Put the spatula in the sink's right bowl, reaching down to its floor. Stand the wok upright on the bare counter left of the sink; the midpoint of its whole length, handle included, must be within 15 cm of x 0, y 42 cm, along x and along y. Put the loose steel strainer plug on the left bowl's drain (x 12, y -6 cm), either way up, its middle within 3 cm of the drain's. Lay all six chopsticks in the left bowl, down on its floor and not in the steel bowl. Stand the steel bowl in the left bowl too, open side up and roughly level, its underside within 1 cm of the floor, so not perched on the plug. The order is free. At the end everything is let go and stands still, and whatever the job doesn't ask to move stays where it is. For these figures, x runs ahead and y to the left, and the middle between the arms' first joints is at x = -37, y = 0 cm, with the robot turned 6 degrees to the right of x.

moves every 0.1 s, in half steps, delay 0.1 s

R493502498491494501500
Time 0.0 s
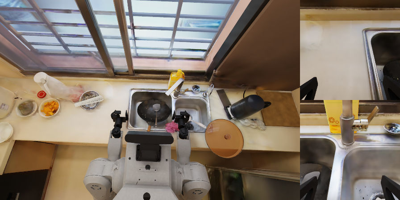C568 R567795344503537593600500496089e554784186 L443799346502539592600501497089e443783187

R484504495482490506500 L494494505
R475500493475486510500 L494492505
R471496494472484513500 L495494504
R465498493469484515500 L497496502
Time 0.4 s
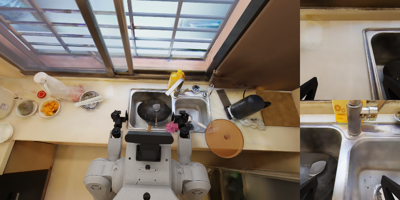C568 R563797342495551586600505503089e557785188 L443799346502539592600501497089e443783187

R468498494469486515500
R475496496479492513490
R482496499489496508490
R486502495489496505488e644480514
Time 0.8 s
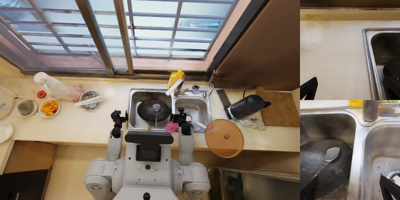C568 R558797340483564575598515509085e561788194 L443799346502539592600501497089e443783187

R483506490483494507494e671470524
R478506487478496511490e673466537
R469506485473496514494e657464549
R459508481468498521491e631468553
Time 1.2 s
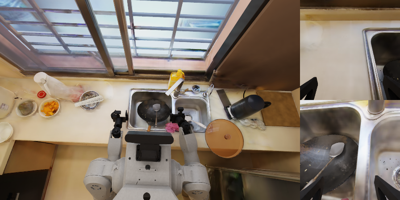C568 R555798339479569569597522508069e582784197 L443799346502539592600501497089e443783187

R453510477465500523494e599476554
R446512473463506527490e549492546
R440512469464512529494e501508532
R435512468465518530490
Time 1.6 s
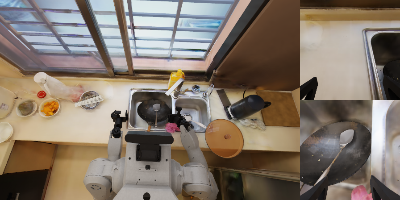C568 R548800335471578556594535501057e595782203 L443799346502539592600501497089e443783187

R434510471471520528494
R436510473474524526490e520496517
R437508472477524527494e657440559
R458512469476526518493e734400594
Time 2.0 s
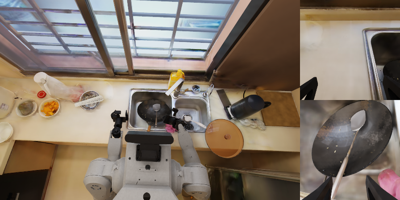C568 R535802329462580546586549484045e588785205 L443799346502539592600501497089e443783187

R472514468471534514500e746382620
R458518456467538519500e735372638
R456524446464542519500e708374636
R468528446462544515500e679382630
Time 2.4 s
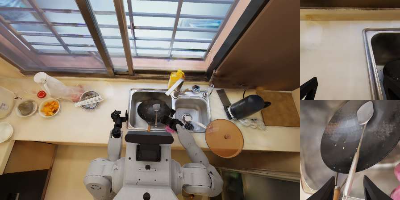C568 R529801328459580544580554476040e607778214 L443799346502539592600501497089e443783187

R487528452467540509500e650392614
R501526457469538505500e619406599
R507522465474532502500e590422583
R508514477480526500500e561444567
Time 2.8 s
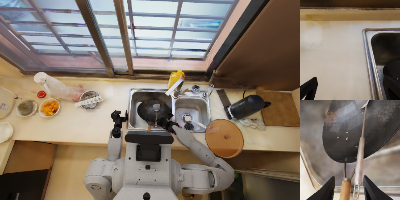C568 R523803323459582540572556460040e622769225 L443799346502539592600501497089e443783187

R506502491489518498500e535464548
R500496500494510499500
R490494500497508502500
R490500493494508502500
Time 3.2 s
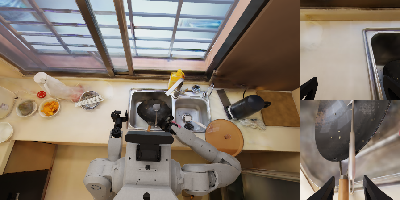C568 R523805319464586537567551446040e630761235 L443799346502539592600501497089e443783187

R494500495497506502500
R498496504
R504496509
hold
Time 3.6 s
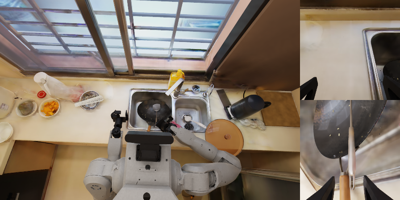C568 R522805318464586535564551443040e631760237 L443799346502539592600501497089e443783187

hold
hold
R493528510498498501500
R486556518497496500500
R480572524
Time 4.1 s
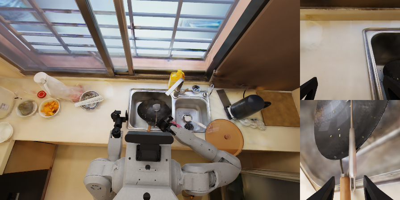C568 R522808319464586535565551443040e630761237 L443799346502539592600501497089e443783187

R470560524
R476536518e481514521
R487514509500498503460e496500518
R501498509500500500460
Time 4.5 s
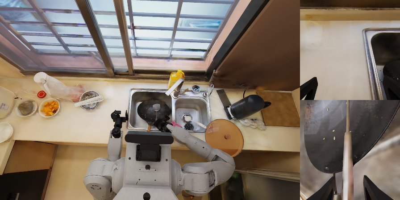C568 R517819321463587533565550443033e625765239 L443799346502539592600501497089e443783187

R507496510502500499474
R502500503502500499486
R501500502500500500486
R501500502500500500486
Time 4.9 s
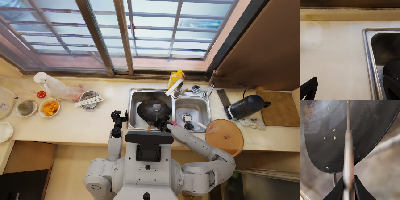C568 R517818322463587533565550443014e625765240 L443799346502539592600501497089e443783187

R500484497
R501468494
R499446491
R496430491
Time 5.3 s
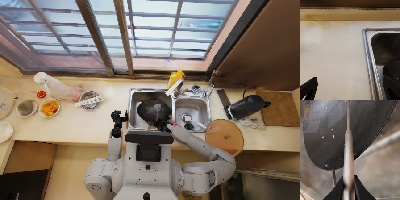C568 R518816320464588532566548442014e626764241 L443799346502539592600501497089e443783187

R495448496e515482517
R497476502e509488513
R500494507
R499498506
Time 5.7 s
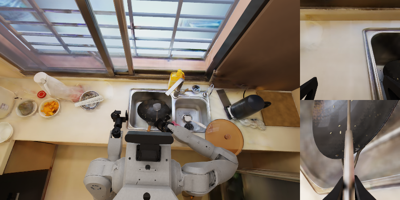C568 R517808319463587533566549443014e628762242 L443799346502539592600501497089e443783187

hold
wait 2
R518482487508498501490 L510502490494504495500
R537466473517494503490 L519500481487506489500
R556456462520492500490 L525498477485508486500
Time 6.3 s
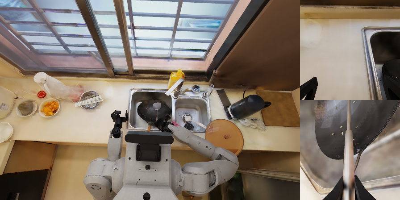C568 R518805319461585536565553446014e630759241 L444799345504542591600499496089e443783187

R564464456518492497490 L527496476486508488500e484496492
R555462460518492501490 L527502476485510489500e478496494
R553458464521490502490 L527502473482512489500
R558458465523492501490 L532500472481510487500
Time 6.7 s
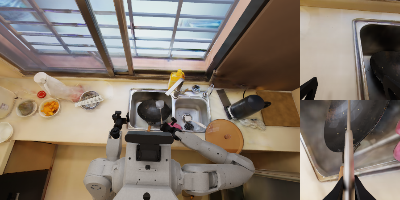C568 R528797312457578546566561457014e643743232 L449799341513550585599489491089e442782186

R552466469520494500490e555392470 L528496477486508488500
R556466469521496502490e552378472 L533498474483510487493e487498499
R564466468523496501490 L540502466477512485493e484500502
R574474469522502499490e541358482 L538502467478510487490
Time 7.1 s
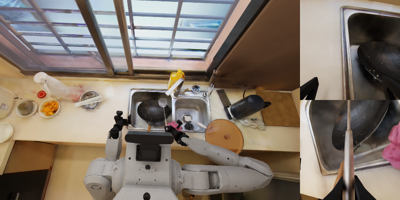C568 R535791308454571553566568467014e652726227 L454799336522558579597480487087e441782186

R580478467519506499490e535356490 L533498474482508489495
R586488465512512496490e526360496 L531500478485506489492e436498507
R590492467509514496490e518366501 L529498482489508491495
R592494480505516494490e512378506 L520500480486508495491
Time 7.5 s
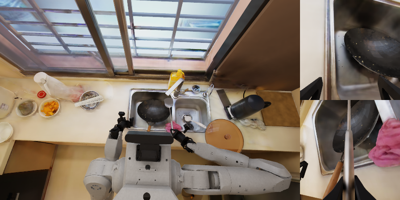C568 R548788302456565562564571472014e658703225 L462800329534566567593467486074e435782187

R589500480504516495490e507392510 L522498479485508493494e383486526
R588522465491514494490e503402510 L531496475483508490492e390486533
R588528471487512492490e500414510 L534498472480508490495
R585528495487506489490 L535498470479508491491
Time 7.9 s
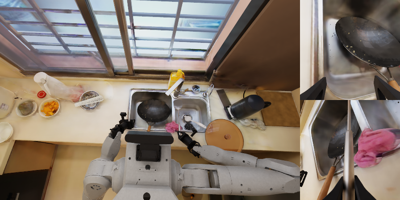C568 R560787298461564566562571467014e660687226 L466801325539571559591460487064e417780190

R571524510490500493490 L538498470477506489494e443494537
R561532515482492496490 L550496466476508488492e450494537
R560534525481488494490 L538498470476506490495
R556536536478482494490 L539496472476502490492
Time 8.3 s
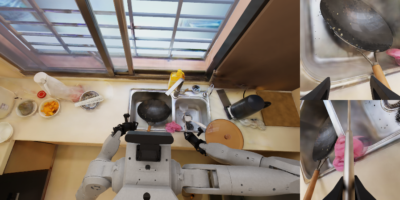C568 R574794297465573558565564459014e659676228 L474801317548576543587451491054e406779196

R555540539478480494490 L547496466473500487495e501508522
R545542541476478498490e504548492 L553496464473500487495e493506525
R537544544476480498490e504572492 L545494467475498489500
R522528536484486499490e502558493 L522496486486498495500
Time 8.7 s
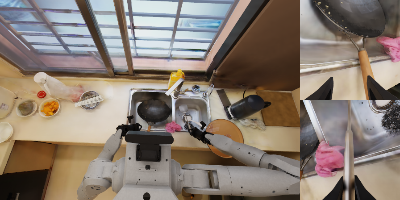C568 R585801304461583541573554459014e659677228 L483801310554579528582443501046e406780200

R512522541490490503490 L514498485486498498500e349444608
R511524529487492502490 L514502482484498499500e359440613
R517532527484492502490 L516502481482498499500e380444607
R508522521492496503490 L508502487487498499500e404448592
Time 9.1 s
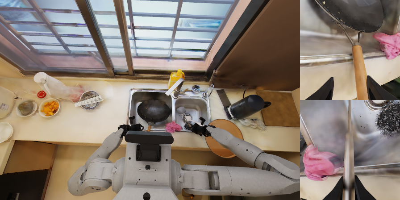C568 R588807309458587525578549461014e660689228 L487800307556579523580441507044e391776211

R500518510 L502500493488498501500e431460575
R495518504497502502490 L500500497491498501500e456472555
R499520506 L505498496493498500500
R502520503 L508500494
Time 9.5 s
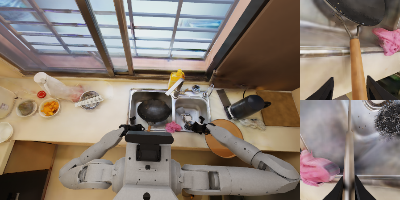C568 R590812311457588521578548460014e659697228 L490800305557580517579440514044e377768226

R498516501 L508502494494498499500e476480538
R498516501497502502490 L510502490492500499500e468474548
R500518500 L502498499494500499500
R500516500 L495496516
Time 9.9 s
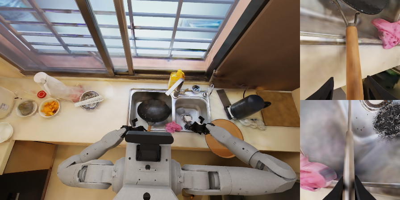C568 R590815312457588521577548459014e659700228 L493800301559580511578440517044e374766231

R499510498498500501520 Le486486525
R499504498498500501520 L505504494e485486523
R500502497498500501518
L491496514
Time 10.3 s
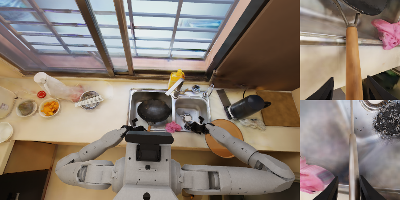C568 R590816312456587521577548458031e659702228 L493801301559580511578440518044e372764234

L498500504
R500502497
hold
hold
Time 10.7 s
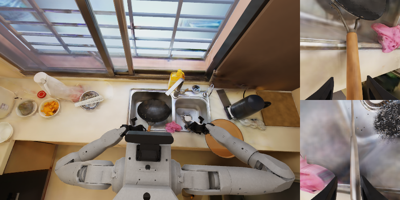C568 R589816312456587521577549458033e659701228 L493800302559580512578440518044e372764235

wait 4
R514474492 L512510499498498501500
R528448487 L524522500497496500500
R529454489 L523518501e506504525
R538456507508496487500 L524516500499498498500e501498532
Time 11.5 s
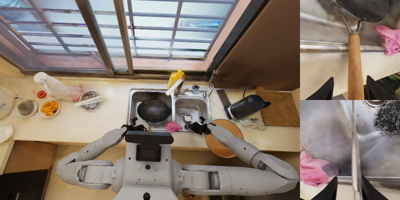C568 R592811311455587521576549458033e659696228 L495803302558581513578441520044e373765235

R531450522513492483500 L517520510501498502500
R521456519512492486500 L512514516
R525466538509496486500 L522522506500496500500e509506523
R523476555509498486500 L529528499e510506527
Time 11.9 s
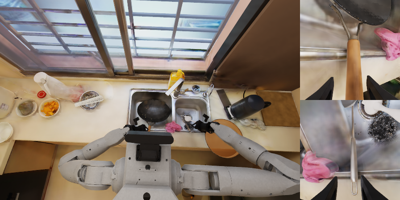C568 R597803314462590524582544464033e660686228 L497807303557581514578442522044e375766239

R514484567509500489500 L528530507
R510488567507500490500 L521530522
R510494567506500491500 L521516509499500498460
R506496570504500492500 L515504497499500498460e498496524
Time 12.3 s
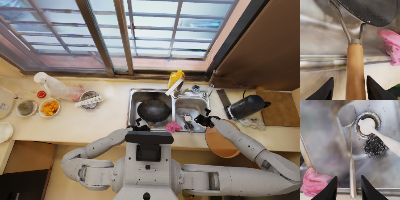C568 R601800326471591528586538466033e660692229 L502813305557581515578441522038e377768243

R506498572506502491500 L504500495500500500469e487484527
R504500574506502491500 L498500497500502500475
R500500572506500491500 L499500498500502500475
R501502573506500491500 L500500497500502500475
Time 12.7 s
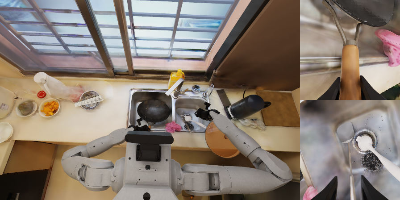C568 R604800340479593531589531466033e658707232 L503813305557581515578441522026e376767247

R503500575507500490500 L501482494e487484522
R503500575507500490500 L501466494e482480530
R503500575507500490500 L499442496
R504500576509500489500 L503422498
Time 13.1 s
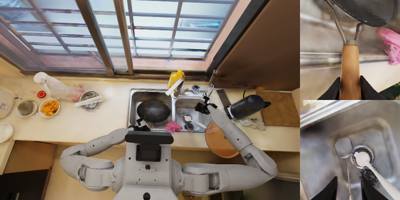C568 R606801352487594533592524468033e654721238 L502811303556582513579443523026e375765249

R507494591515500489496 L508438504
R506494580509500486500 L513458511505500494490e490482530
R504498574508498487500 L514474509504502492490e488482531
R507500574509498486500 L512474513507502492490
